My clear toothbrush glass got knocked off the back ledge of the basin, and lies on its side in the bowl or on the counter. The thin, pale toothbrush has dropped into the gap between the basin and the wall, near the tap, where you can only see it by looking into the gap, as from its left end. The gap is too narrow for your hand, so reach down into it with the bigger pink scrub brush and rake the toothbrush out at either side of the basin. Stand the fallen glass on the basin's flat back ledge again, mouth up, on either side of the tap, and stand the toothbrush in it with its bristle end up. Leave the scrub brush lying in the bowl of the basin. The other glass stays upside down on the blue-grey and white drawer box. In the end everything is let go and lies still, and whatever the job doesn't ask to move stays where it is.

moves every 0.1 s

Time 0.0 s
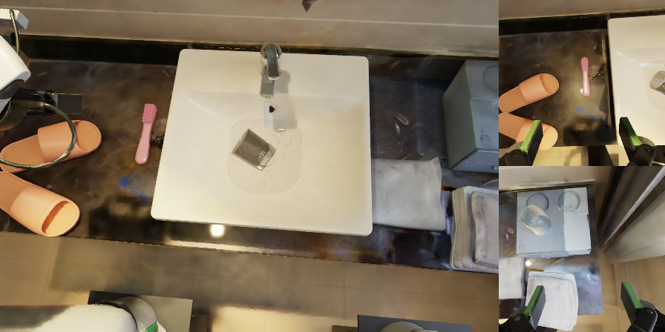C570 R670632305504586550600500491091e581571189 L417632327503587548600502490090e421589176

R487504505499500502492 L499506504499504503495
R473509511498499504492 L498511508498508507495
R461512516498499506494 L497516512498511510500
R463510515498499506500 L498514514498510509500
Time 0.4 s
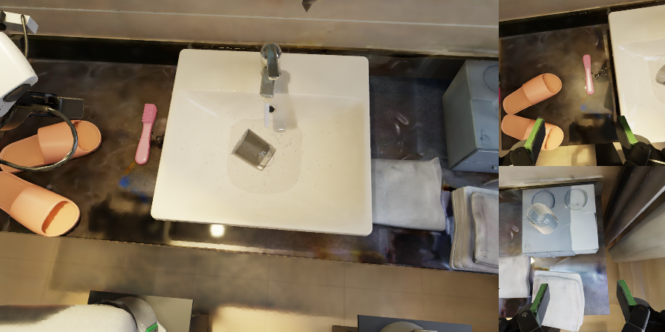C570 R666635307502587549600502492083e581571190 L416635327501588547599506486085e421588177

R461509515499499507492 L499515516498511510500
R459509515499500508492 L499516517498512510500
R454510516498500508494 L499517519498513512500
R460507512499500507500 L500513516499511509500
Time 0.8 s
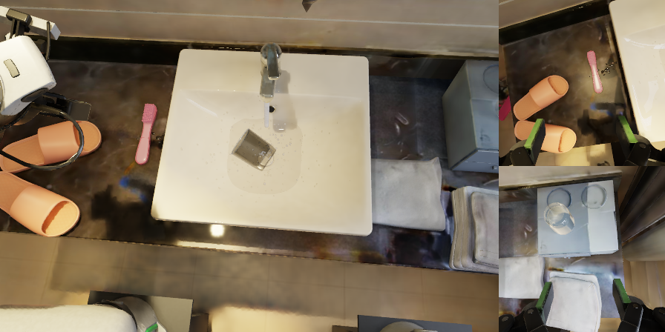C570 R654640313496589546599508493075e581571191 L415640331497590544595516474085e420583183

R459507513499499507492 L500514516499511510491
R458508513499499508492 L499514517499512510491
R453509515498499509494 L499516518499514512493
R460507512498500507500 L500514516499512509500
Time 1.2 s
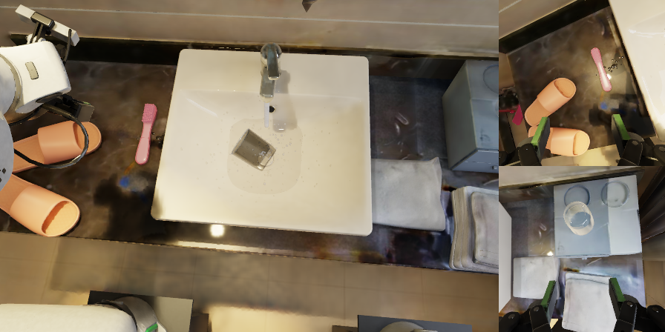C570 R643643318490589545599514494067e581570191 L414645335492590543590525464076e420579188

R460507512498500507492 L500515516498512510500
R459508513498500508492 L500515516498512510500
R455510515498499509494 L500516518498513511500
R462508512498499507500 L501513516499511509500
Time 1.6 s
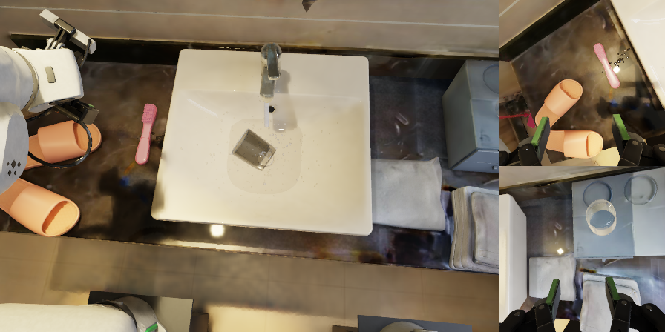C570 R631646322483589543598521495059e582570192 L413650338488590541583532454076e420575193

R462509513498500507492 L501513516499512510491
R461510515497500507492 L500514517499513511491
R457512518497500508494 L500515518498514512494
R465510516498500506500 L500513516498511510500
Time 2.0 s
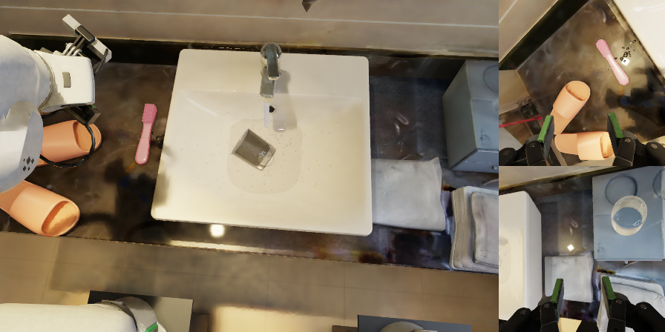C570 R620649326477589540596527496051e583569194 L413654341484590541574538445067e420572199

R465511517498500506492 L500514516498512509500
R464512518498501506492 L499513517498513510500
R460513520498501507494 L497514518498514511500
R467511517498501505500 L497511516499511509500
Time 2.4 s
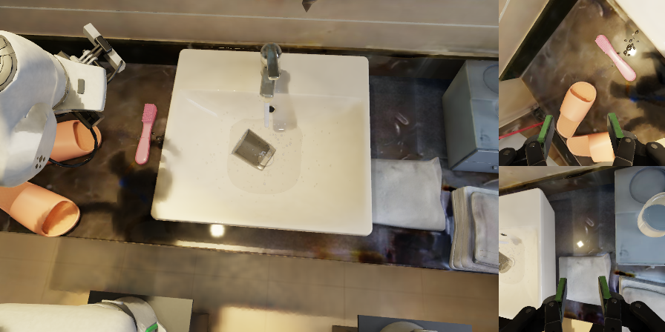C570 R610653329471588538594533496043e585568197 L413659344481590540565542437067e420570204

R467513518498501506493 L497511517499512510493
R466515520498501506493 L496512517499513511493
R462517522497501507495 L495513518498514512494
R471514518498501505500 L496510515499511509500
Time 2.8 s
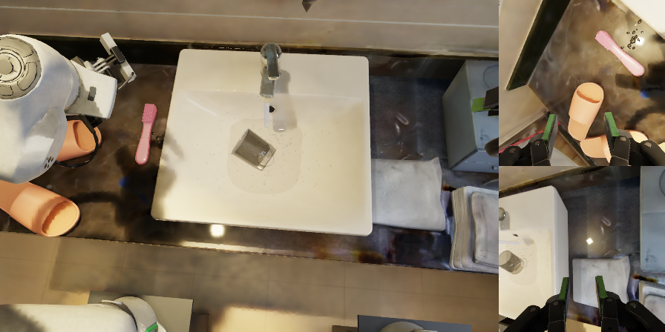C570 R598657334464587535592539497036e586567203 L412664347477588541552547428060e421567210

R474518521497501505496 L496511515499512509500
R475521524497501506500 L495511516499514510500
R474524528497500507500 L495513516498516511500
R478529532497499507500 L495514515498516511500
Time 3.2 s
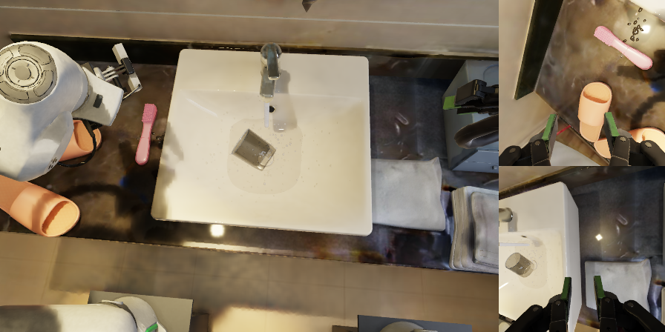C570 R589664339458585532589546495031e587565211 L411668349475587542538549421059e422566216

R484533535498499507500 L496515515498517510500
R489536537498499506500 L496515515498517510500e499495527
R496527530499499504500 L497510513498513507500
R498528532498499503500 L497509512498513507495
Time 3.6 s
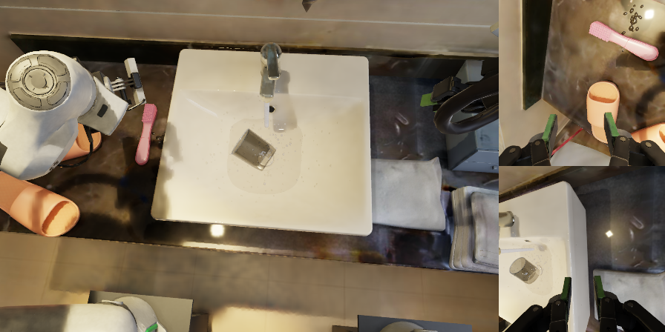C570 R584674346452582530585552494031e586564227 L411673351473586543522549416059e422564222

R499530534499499504500 L497509512498514507495
R497534536498498505500 L497511512499516508500
R498528529498497504500 L496509511499513506500
R500530532498497504500 L496510510499514507500
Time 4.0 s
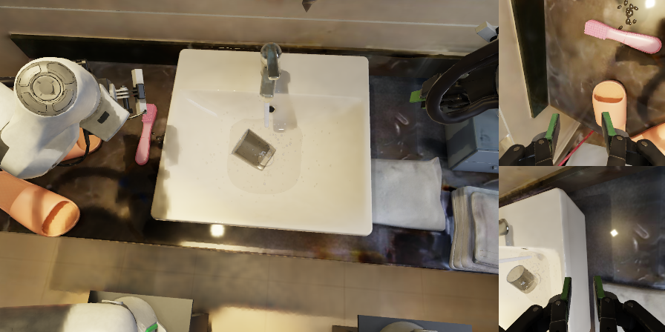C570 R583683353448581528583555493031e581565242 L411676352473585545508548413054e422564226

R500530535499498504500 L496511510498517507500
R500529535499498504500 L496511510498517507500
R503531538499498503500 L495514510497520508500
R506533541499498503500 L495516510497522509500
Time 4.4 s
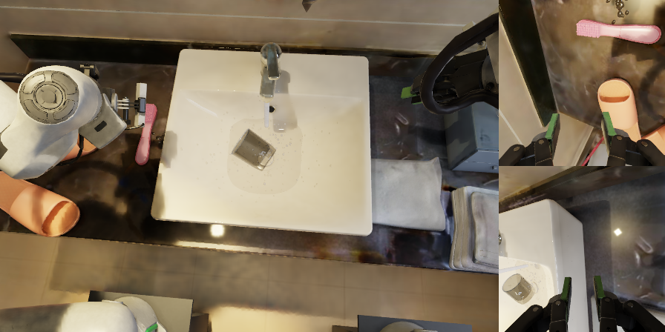C570 R582691361446579527581558493031e577570256 L410680353474585547490546412054e422563231

R507525535500498502500 L495513510498518507500
R509526537 L496515510497519508500
R509526539 L496516510497522509500
R506518532 L496519511496525510500
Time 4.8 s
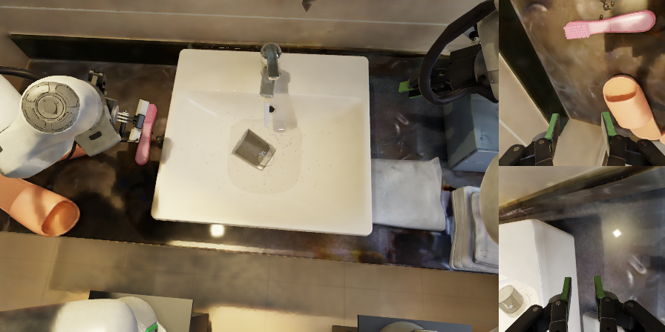C570 R584699369445580526581558493031e574576268 L409685354476584549469541414054e421563237

R504512523 L496521511496527510500
R501505515 L496522511495527510500
R500499511501499503500 L496523511495527510500
R500497507 L498523511495528510500
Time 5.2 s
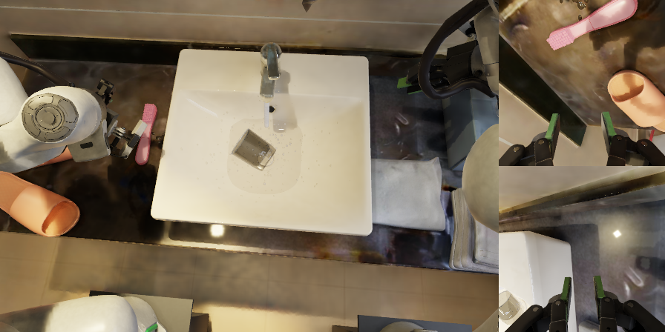C570 R585702373444579526581559493031e573579273 L408692354479584550443531424054e420564245

R500498504 L499523510495528510500
L501523507495527509500
L504523505495526507500
R498501498 L507522501495526506500
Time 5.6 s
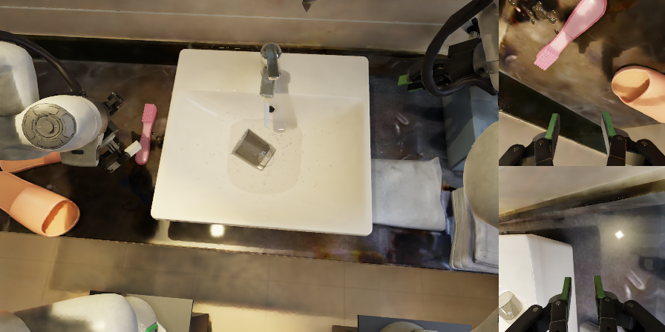C570 R585701374443578526580560494031e574580274 L408699354484585550421519442054e417565254

R499500498 L509522498495526506500
L511522495494526505500
L515521493494525505500
L518521490493525504500
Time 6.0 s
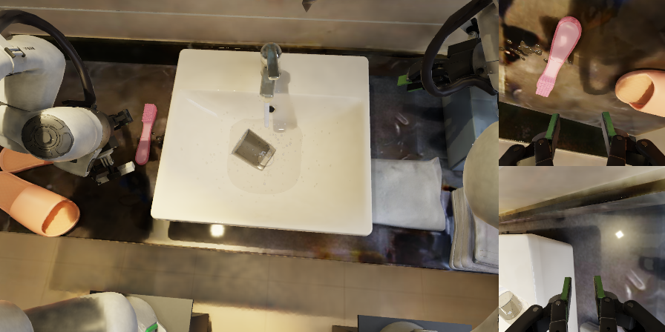C570 R585701374443578526580560494031e574580274 L410705351490587549408510462054e416567260

L520521486493526503500
L520519485493524503500
L517516486493521502500
L515513489494518501500
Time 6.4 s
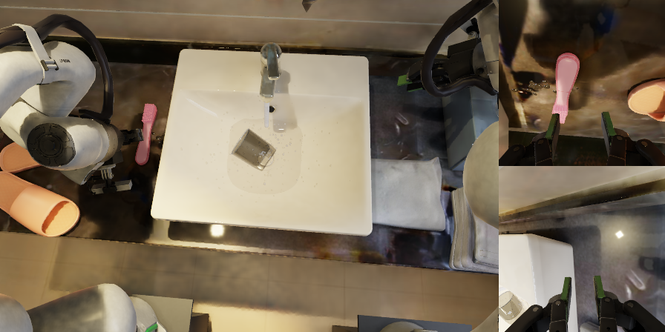C570 R585701374443578526580560494031e574580274 L416712345497590543401503487054e415569265

L511507494496513501500
L508505496496512501500
L507504496497511501500
L507504496497511501500
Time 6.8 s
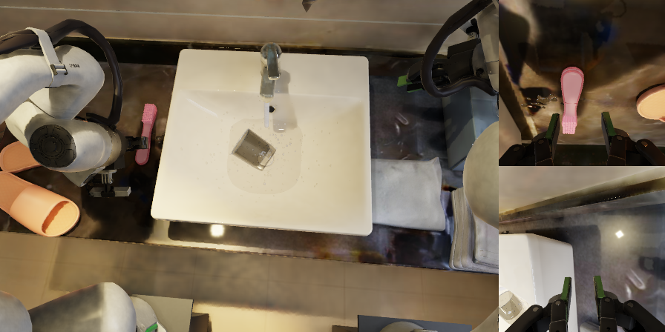C570 R585702374443578526580560494031e574580274 L418715343500591541400501497054e414570267

L507504496497511501500
L507503496497510501500
L506503496497510501500
L507503496497510501500
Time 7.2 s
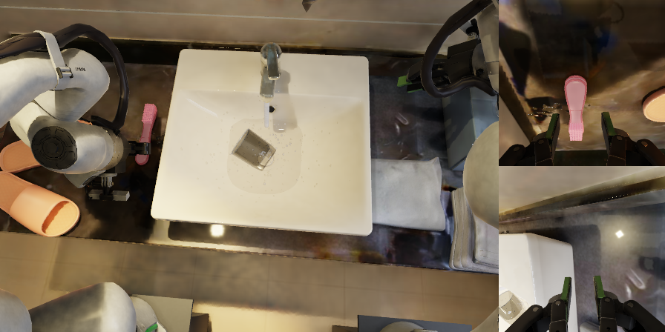C570 R585702374443578526580560494031e574580274 L419717340501592538400500504054e414570269

L506501498498508501500
L505500500499506500500
L503498502499504500500
L502497502499503500500
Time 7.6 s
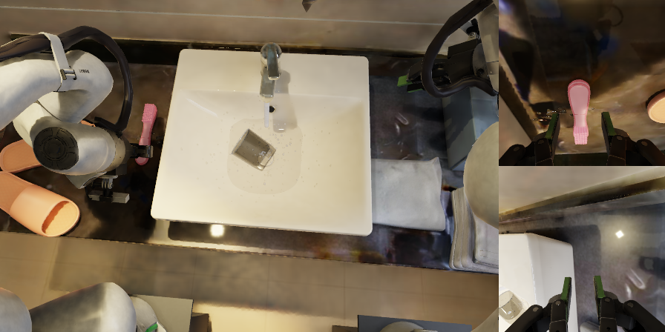C570 R585701374443578526580560494031e574580274 L420717340502593537400499507054e414571269

L501497503499503500500
L502497502499503500500e497500499
L502498502e496500499
hold
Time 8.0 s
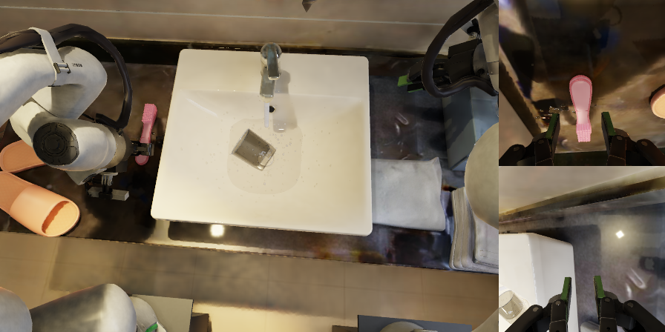C570 R585701374443578526580560494031e574580273 L421717341503593537401499510054e414571269

L498501497
L499501496
L500500497
L499500498
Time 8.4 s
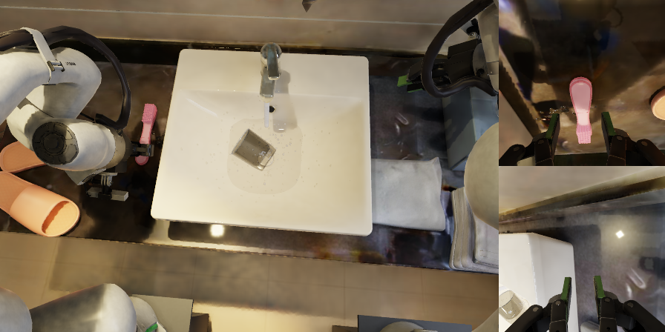C570 R585701374443578526580560494031e574580273 L421717340504593536401500511054e413571269

L498499499
L498499500
L499498501
L500498501
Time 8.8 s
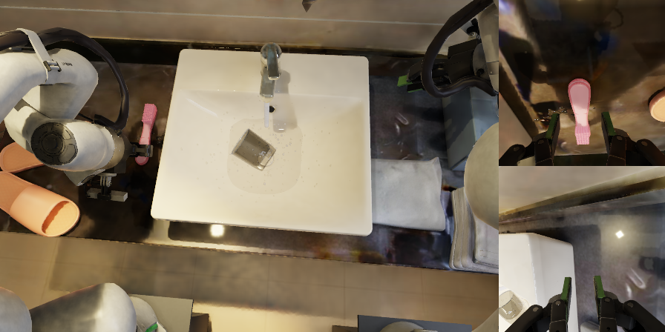C570 R585701374443578526580560494031e574580273 L421717340503593536400500510054e413571269

L501498501
hold
L501507501503500500496
L501515501504500500500
L498515501504500500500
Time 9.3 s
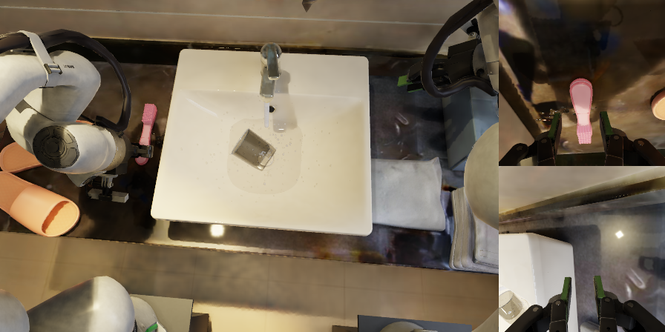C570 R585701374443578526580560494031e574580273 L421718340503593538401499511050e411571269

L498521501504498499500
L500522503504498499500
L503521505504498498500
L504519505504498498500e470512508
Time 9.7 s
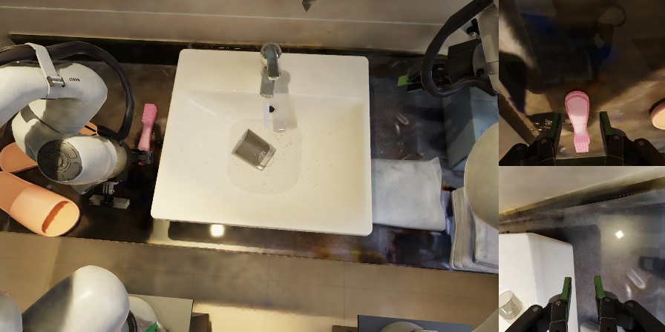C570 R585701374443578526580560494031e574580273 L420723339503591540401498510050e405573270

L504516506504498498500e470512506
L503515506504499498500
L502512505503499499500
L503511506
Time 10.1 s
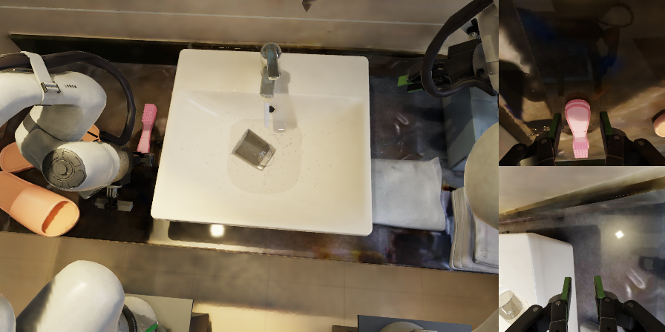C570 R585701374443578526580560494031e574580273 L420726339503591542400499508050e399575271

L504510506
L504509507e479510504
L504509506e478511504
L503508505
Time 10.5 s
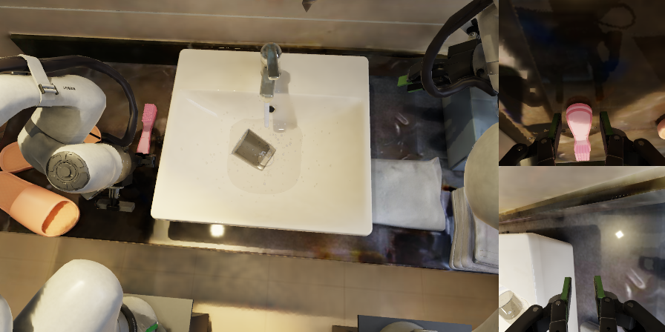C570 R585701374443578526580560494031e574580273 L420728339503590543400499509050e396576271

L502507505
L503505506
L504503507
L504502507
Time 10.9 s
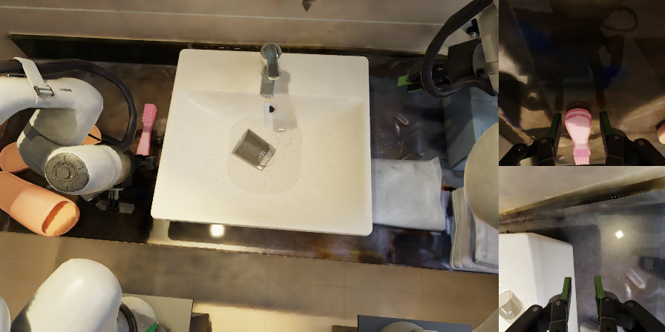C570 R585701374443578526580560494031e574580273 L420729339503590543400499509050e394577271

L504502508
L503502506
L502501505
L500501503
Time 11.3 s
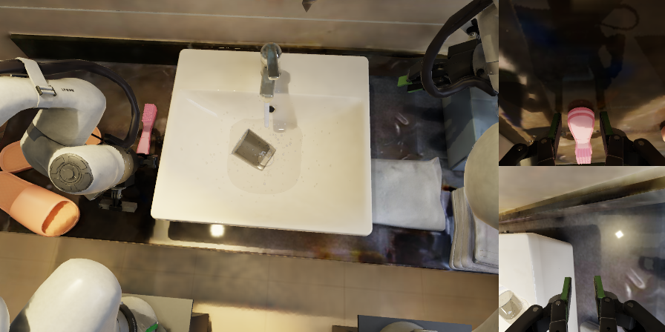C570 R585701374443578526580560494031e574580273 L421729340503590544400499509050e393578272

L499500503
L499500502
hold
hold
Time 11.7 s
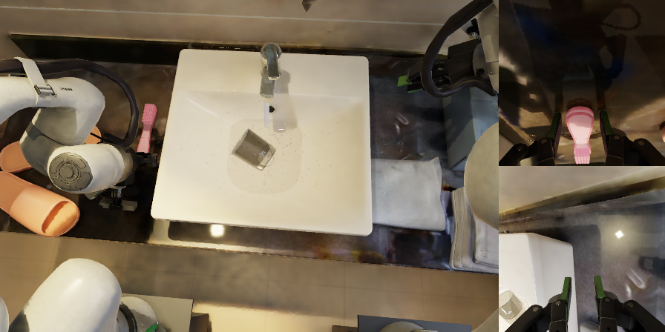C570 R585701374443578526580560494031e574580273 L421729341503590544400500508050e392578272

hold
hold
L501499500500501500460
L501499500500501500460
L500499499500501500460
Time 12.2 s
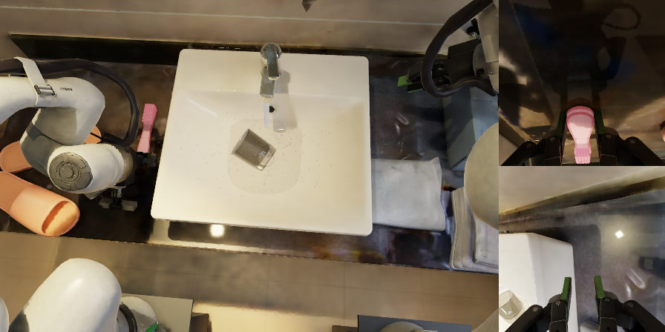C570 R585701374443578526580560494031e574580273 L421729341503590544400499509034e392578272

L500499499500501500463
L500499499500501500468
L500499499500500500468
L500499499500500500468
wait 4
L500486499
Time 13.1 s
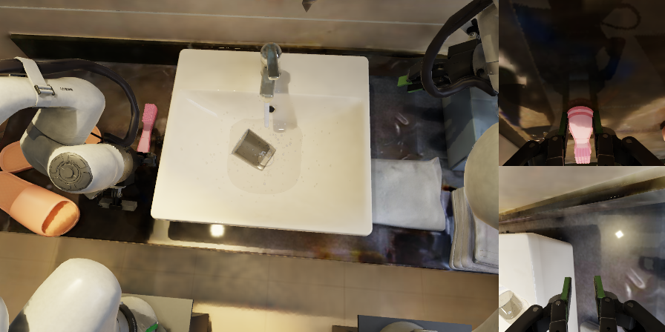C570 R585701374443578526580560494031e574580273 L421729341504590544400499509031e392578272

L500472499
L499472500
L496477500
L496485500
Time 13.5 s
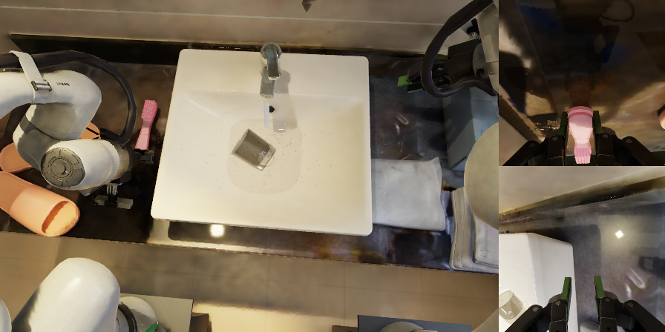C570 R585701374443578526580560494031e574580273 L421724341505590544401500512031e395575269

L498491499
L499495497500497499490
L500496497499497499490
L500497497
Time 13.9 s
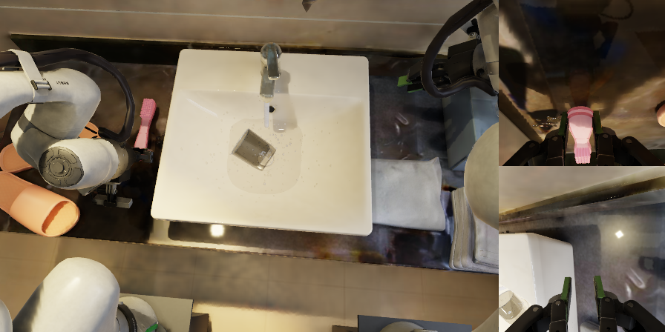C570 R585701374443578526580560494031e574580273 L421723341505590544401500511031e397574268

L499497498
L499498499
hold
hold
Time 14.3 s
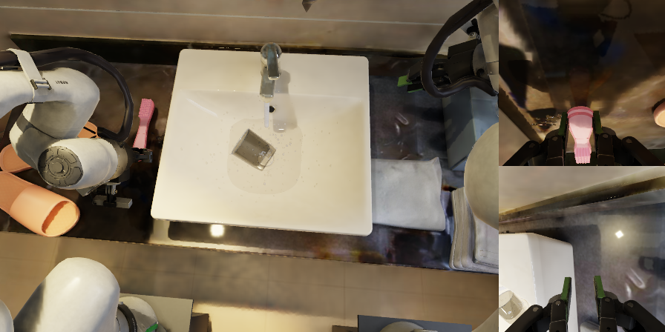C570 R585701374443578526580560494031e574580273 L421722340504590544400500509031e398574268

hold
hold
hold
L498493513501493497490
L494486525502485493490
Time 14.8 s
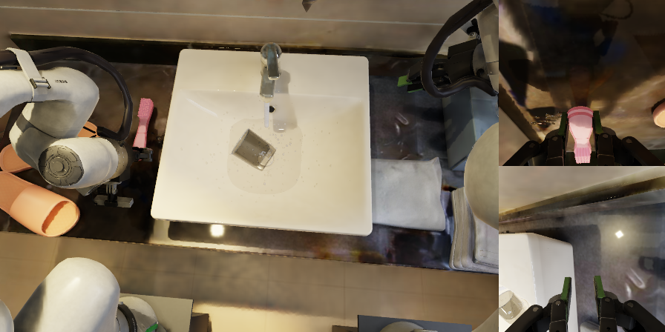C570 R585701374443578526580560494031e574580273 L421721341503590544400501505031e398573267

L490479536503479490490
L488474542504477489490
L486473543504476489490
L486474542503476488490
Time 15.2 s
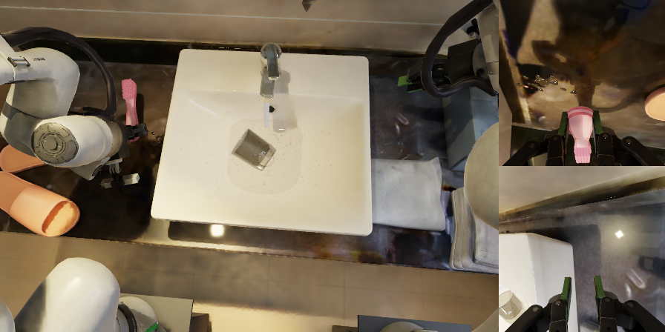C570 R585701374443578526580560494031e574580273 L418714352502588548403512481031e400573267

L487475541503476488490
L488476541503476488490
L489478538503476489490
L490479536503477489490
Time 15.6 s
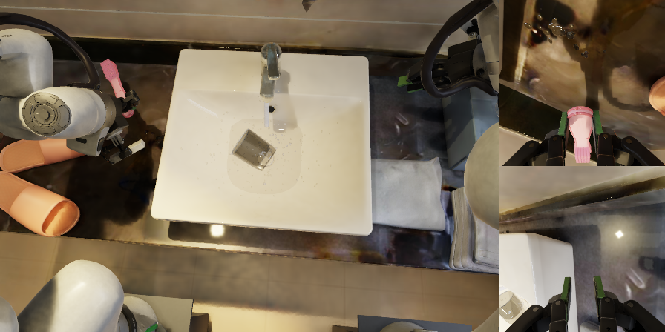C570 R585701374443578526580560494031e574580273 L416706365500586551414526456031e402572267

L491482532503478489490
L492484529503479489490
L493488525503478488490
L495491522502477487490
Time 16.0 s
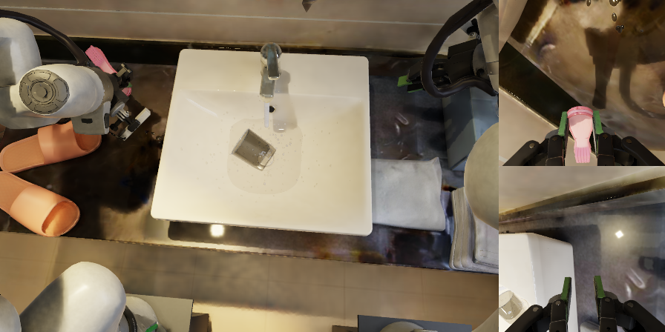C570 R585701374443578526580560494031e574580273 L415700373499584554428537441031e404572267

L499493520502477487490
L501494519502477487490
L504496516503477487490
L505497515503476487490
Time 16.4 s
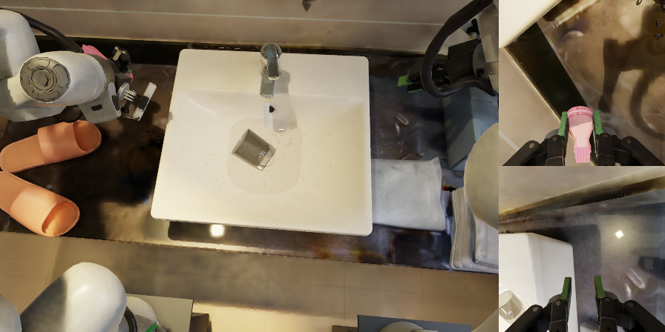C570 R585701374443578526580560494031e574580273 L418695380499582557454550427031e405572268

L506499514503476487490
L506500513503476488490
L506501512503476488490
L506501512504476488490
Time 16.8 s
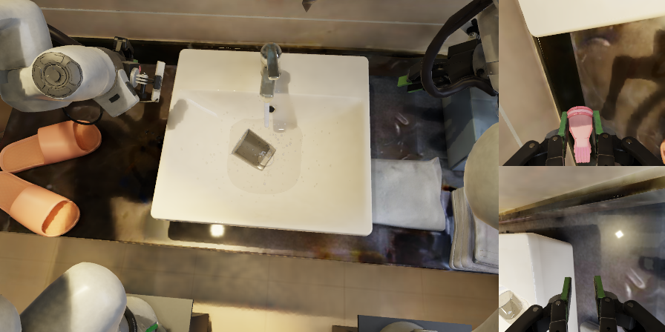C570 R585701374443578526580560494031e574580273 L423692383499581559481558421031e406571268

L506501512504476488490
L505501513504476488490
L504500514504476487490
L504500514505476487490
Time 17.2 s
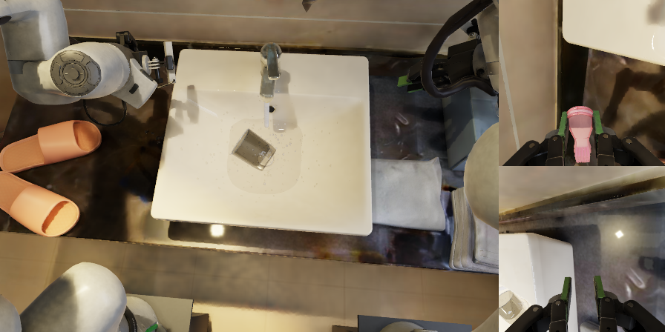C570 R585701374443578526580560494031e574580273 L428690386496579562510562422031e407571268

L504500514505476487490
L505500514505476487490
L504500514505476486490
L503500515505477486490
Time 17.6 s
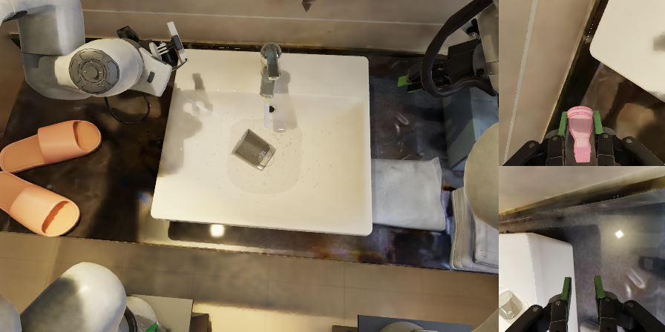C570 R585701374443578526580560494031e574580273 L433688388493576564537561431031e409571268

L502501515506478485490
L501501516506479484490
L501502517507480483490
L500503518508481482490
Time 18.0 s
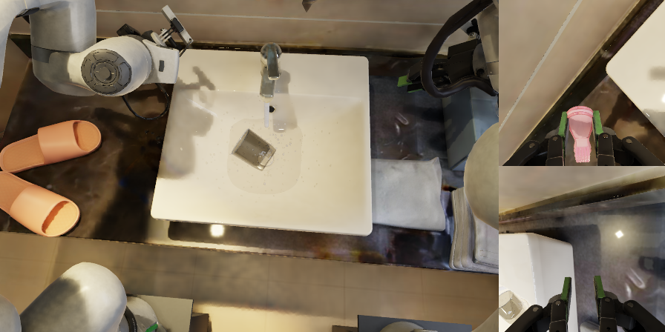C570 R585701374443578526580560494031e574580273 L436685391492574567560557444031e409571268

L498504519509482481490
L496504520510483480490e476513515
L494504522511484479490e471515516
L494503523512485478490
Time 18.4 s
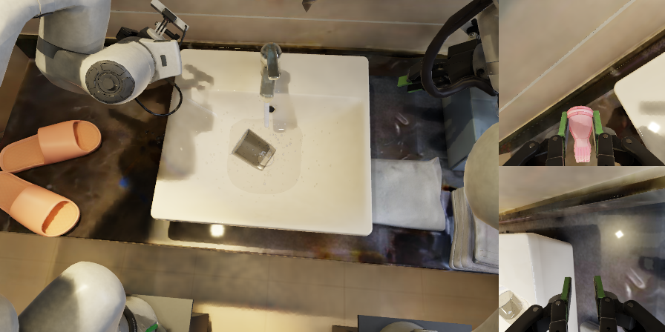C570 R585701374443578526580560494031e574580273 L437684394494568573578549461031e407572270

L493503523513486477490
L493502523514487476490
L492502524515488476490
L493500525515488475490
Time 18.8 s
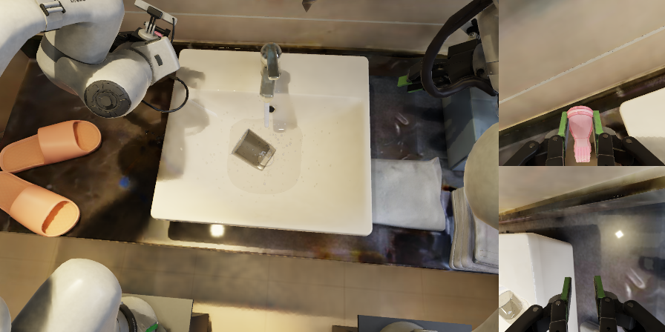C570 R585701374443578526580560494031e574580273 L437684397498559581591535476031e399575272

L495500524515487475490
L497500523515487474490
L503500520512489478490
L507500517508491481490
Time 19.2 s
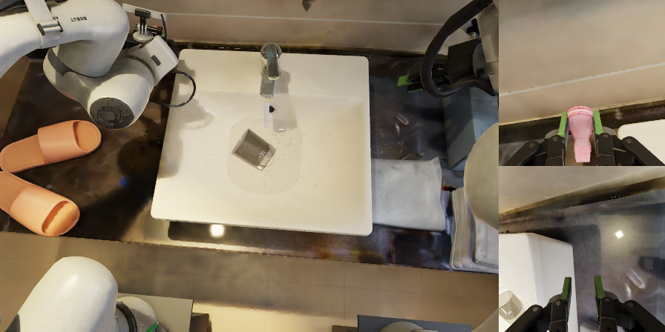C570 R585701374443578526580560494031e574580273 L438685401501550587598518489031e389581275

L507499515506493485490e464530510
L506497514505494489490e469526509
L503496514504494490490
L501497513504494491490
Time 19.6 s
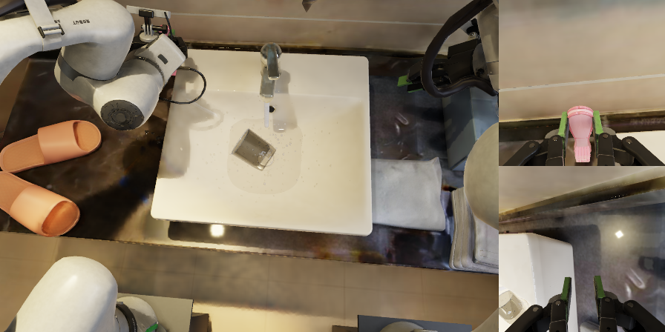C570 R585701374443578526580560494031e574580273 L443686403502548588599509493031e384586277

L499497513504494491490
L499497513503494492490
L498496513503495493490
L496496512503495495490
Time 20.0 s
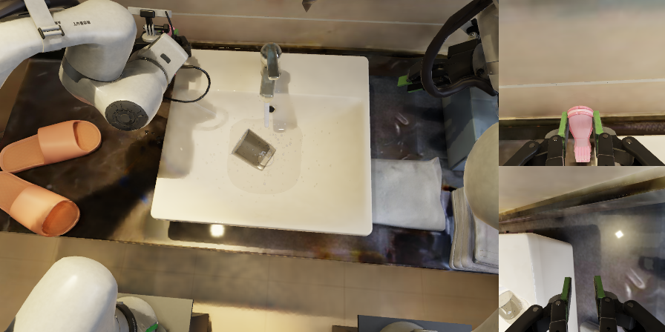C570 R585701374443578526580560494031e574580273 L444686403503548588600504495031e382588278

L494495512503495496490
L493495512503496496490
L493495512503496497490
L493495512503496497490
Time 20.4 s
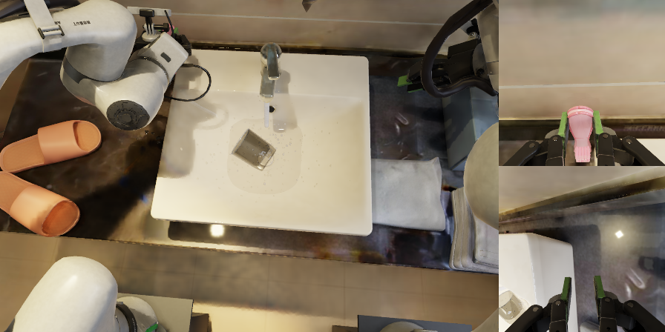C570 R585701374443578526580560494031e574580273 L444686404502547588600503496031e381589279

L494496510502497497490
L496498506501498498490
L498499503
L498499501
